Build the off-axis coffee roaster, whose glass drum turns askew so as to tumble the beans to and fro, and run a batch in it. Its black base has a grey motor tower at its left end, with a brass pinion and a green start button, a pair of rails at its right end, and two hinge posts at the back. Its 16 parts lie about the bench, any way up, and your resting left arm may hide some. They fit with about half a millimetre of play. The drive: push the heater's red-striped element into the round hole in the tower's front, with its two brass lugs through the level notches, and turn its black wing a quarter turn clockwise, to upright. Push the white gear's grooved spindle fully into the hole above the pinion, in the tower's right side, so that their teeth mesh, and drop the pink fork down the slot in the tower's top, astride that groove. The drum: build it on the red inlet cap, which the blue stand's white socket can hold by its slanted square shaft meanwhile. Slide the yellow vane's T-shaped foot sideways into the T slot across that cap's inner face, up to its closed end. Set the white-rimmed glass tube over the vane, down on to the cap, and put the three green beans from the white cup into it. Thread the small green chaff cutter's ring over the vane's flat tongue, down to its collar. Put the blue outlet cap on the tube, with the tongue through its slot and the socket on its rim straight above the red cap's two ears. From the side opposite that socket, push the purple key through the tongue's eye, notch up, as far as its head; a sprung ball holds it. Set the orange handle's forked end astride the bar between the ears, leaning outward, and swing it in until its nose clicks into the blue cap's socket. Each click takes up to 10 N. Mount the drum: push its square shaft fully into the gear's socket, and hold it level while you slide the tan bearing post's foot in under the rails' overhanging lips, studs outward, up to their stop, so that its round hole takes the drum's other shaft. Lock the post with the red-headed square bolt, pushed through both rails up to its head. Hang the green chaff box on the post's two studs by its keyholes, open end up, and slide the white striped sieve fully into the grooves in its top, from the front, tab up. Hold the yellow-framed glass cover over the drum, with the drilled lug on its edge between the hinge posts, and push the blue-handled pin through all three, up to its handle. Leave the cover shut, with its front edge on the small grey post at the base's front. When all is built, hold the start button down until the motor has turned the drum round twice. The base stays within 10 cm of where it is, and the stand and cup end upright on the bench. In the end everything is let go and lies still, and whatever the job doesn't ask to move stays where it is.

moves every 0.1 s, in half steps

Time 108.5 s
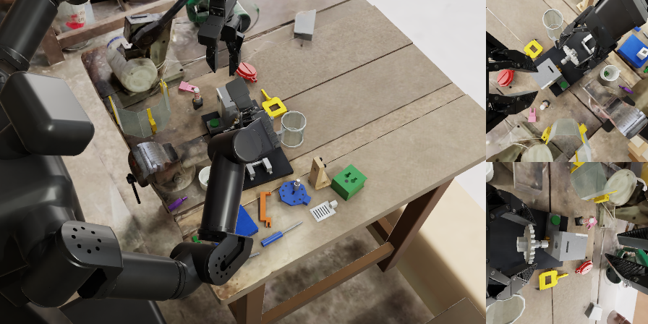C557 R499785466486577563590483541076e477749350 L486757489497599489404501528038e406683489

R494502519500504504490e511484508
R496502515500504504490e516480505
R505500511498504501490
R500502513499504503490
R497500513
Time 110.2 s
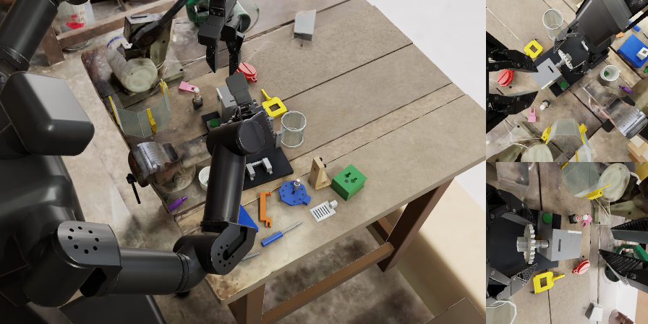C557 R497786471485576563592486538076e478746353 L486757489497599489404501528038e406683489

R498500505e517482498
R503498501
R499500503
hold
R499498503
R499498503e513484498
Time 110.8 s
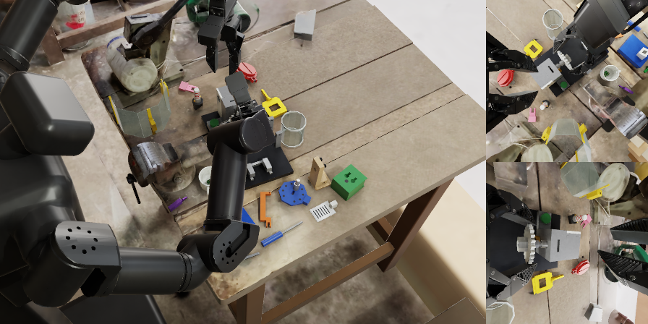C557 R497786472485576563592487538076e481744353 L486757489497599489404501528038e406683489

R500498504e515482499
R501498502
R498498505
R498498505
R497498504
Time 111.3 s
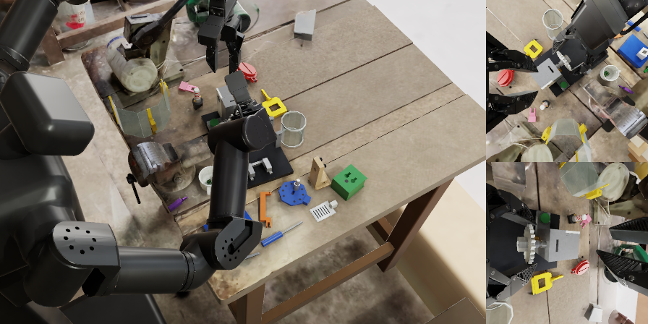C557 R497786472485576563592487538076e482742353 L486757489497599489404501528038e406683489

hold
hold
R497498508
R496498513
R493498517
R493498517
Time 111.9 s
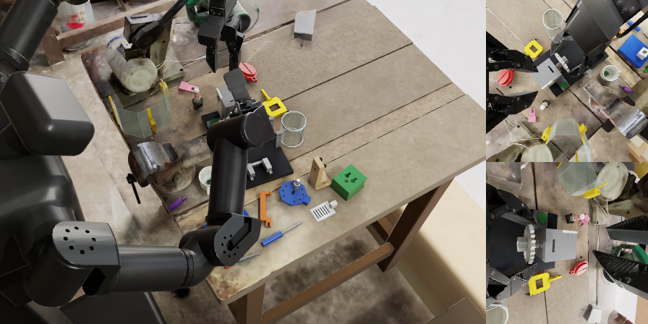C557 R496786474485576563592487538076e482741354 L486757489497599489404501528038e406683489

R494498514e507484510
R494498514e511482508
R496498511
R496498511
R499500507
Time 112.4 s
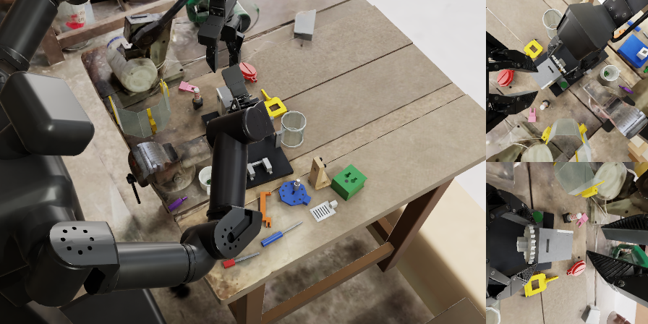C557 R495786477485576563592487538076e482739356 L486757489497599489404501528038e406683489

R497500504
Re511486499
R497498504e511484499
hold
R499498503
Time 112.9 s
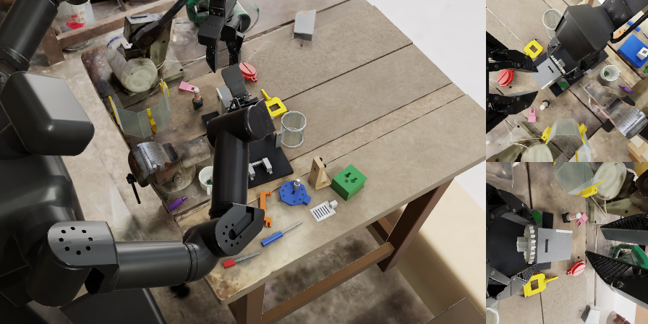C557 R495786478485576563592486538076e484737357 L486757489497599489404501528038e406683489

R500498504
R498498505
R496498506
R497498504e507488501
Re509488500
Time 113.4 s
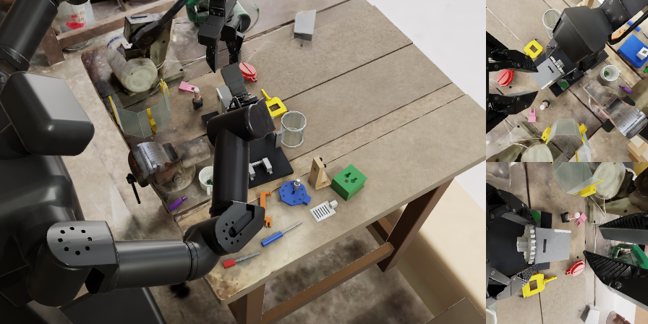C557 R494786478485576563592487537076e484736357 L486757489497599489404501528038e406683489

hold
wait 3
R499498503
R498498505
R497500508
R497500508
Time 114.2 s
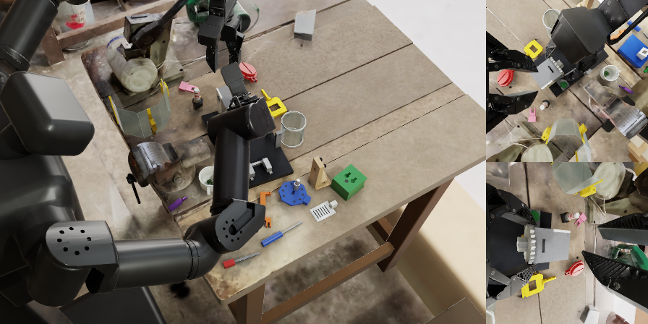C557 R494786479485576563592487538076e484735357 L486757489497599489404501528038e406683489

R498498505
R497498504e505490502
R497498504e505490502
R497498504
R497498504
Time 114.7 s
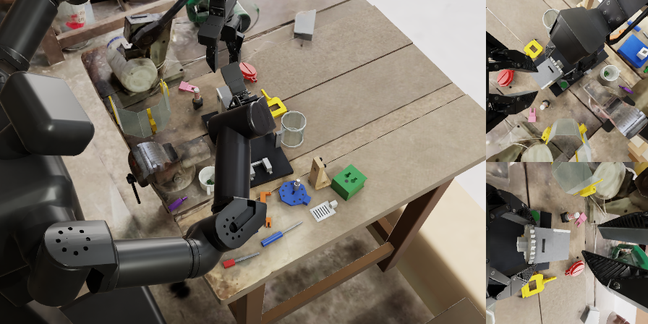C557 R494786479485576563592487538076e485734358 L486757489497599489404501528038e406683489

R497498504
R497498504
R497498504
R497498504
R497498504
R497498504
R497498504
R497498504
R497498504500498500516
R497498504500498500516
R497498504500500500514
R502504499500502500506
